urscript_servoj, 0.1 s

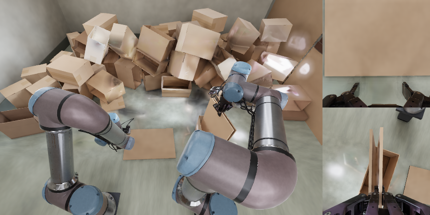R joints 65 -93 104 -98 -89 -43, 466 -350 371, -2 3 -100, -31 95 3, 7. L joints 74 -61 134 -163 -91 -110, 436 288 18, -1 0 -100, -100 -8 1, 88. Camera -116 -35 1074, 66 3 -75, 5 -100 0
servoj([1.1292, -1.6242, 1.8157, -1.7189, -1.5614, -0.7485]) # right
rq_move(236) # right
servoj([1.2844, -1.0599, 2.3466, -2.8535, -1.5799, -1.9270]) # left
rq_move(0) # left

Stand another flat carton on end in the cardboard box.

servoj([1.1275, -1.6230, 1.8253, -1.7310, -1.5591, -0.7504]) # right
rq_move(255) # right
